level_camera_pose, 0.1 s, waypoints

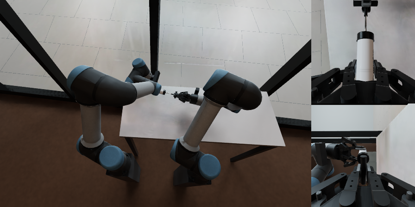R 167 1038 632, -97 2 26, 1 100 -1, 10. L 16 1030 673, 41 91 -11, -26 0 -97, 32. Camera 1144, 1 88 47, 100 -1 0
R542759408403502526501600499010 L504758418541591489474500403032

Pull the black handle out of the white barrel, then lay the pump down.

R547759406403501526501600499000 L504758418541591488474499404000
